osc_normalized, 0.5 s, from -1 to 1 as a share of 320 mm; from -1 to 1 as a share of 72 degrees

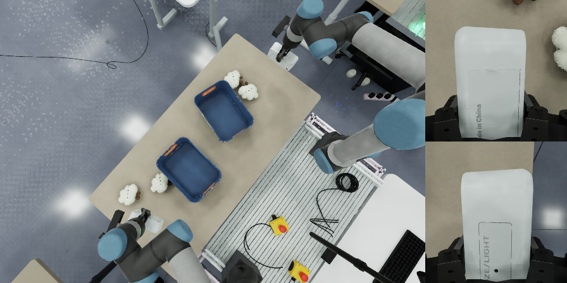R 527 -535 165, 0 0 -100, 1 -100 0, 43. L 528 436 168, 0 0 -100, 32 -95 0, 43. Camera 439 98 1071, 9 -11 -99, -77 -63 0

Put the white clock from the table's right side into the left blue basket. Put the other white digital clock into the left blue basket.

[0.000, 0.000, 0.000, 0.000, 0.000, 0.000, 0.92, 0.085, -0.239, 0.016, 0.000, 0.000, -0.425, 0.93]
